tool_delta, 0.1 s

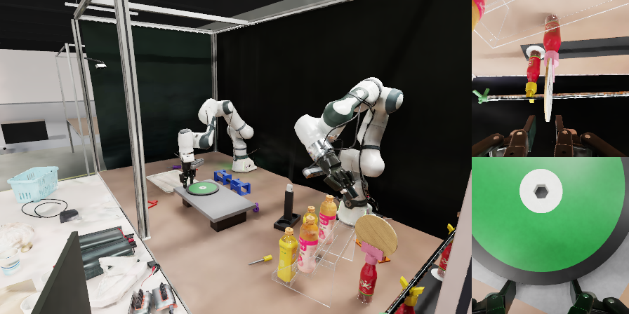R -302 643 1561, 0 100 0, -44 0 -90, 66. L 405 388 852, 41 65 -64, 83 3 56, 27. Camera 755, 0 28 96, 100 0 0

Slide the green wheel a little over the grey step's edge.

R525499497501500500499 L500500500500500500500
